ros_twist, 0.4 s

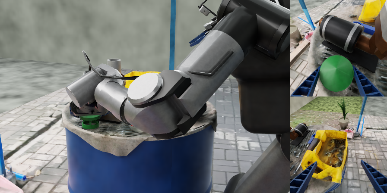R 340 -420 226, 76 30 -57, 35 -94 -3, 101. L 512 107 38, 52 -63 -57, -78 -63 -1, 70. Camera -121 973 430, 42 -86 -29, -90 -44 0

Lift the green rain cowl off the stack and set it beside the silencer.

right_twist: {linear: {x: 0.000, y: 0.000, z: 0.000}, angular: {x: 0.00, y: 0.00, z: 0.00}}
right_gripper: {position: 0.101}
left_twist: {linear: {x: 0.001, y: 0.000, z: -0.002}, angular: {x: 0.00, y: 0.00, z: 0.00}}
left_gripper: {position: 0.035}
